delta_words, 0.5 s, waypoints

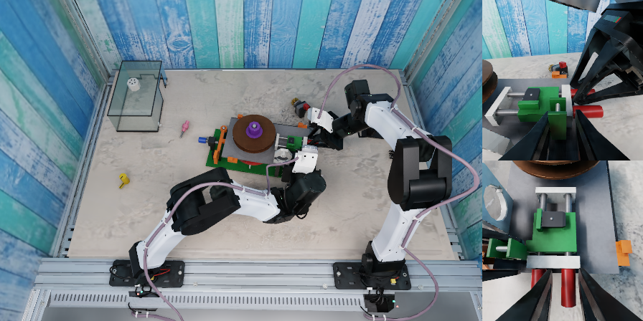R 199 839 545, -64 76 11, 17 1 99, 26. L 166 834 496, 18 18 97, 98 -1 -19, 23. Camera 949, -1 87 49, 100 2 0

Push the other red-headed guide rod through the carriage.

R right 11 down 1 cw 1 tipright 2 close 1 L left 4 up 5 near 5 tipright 1 close 1
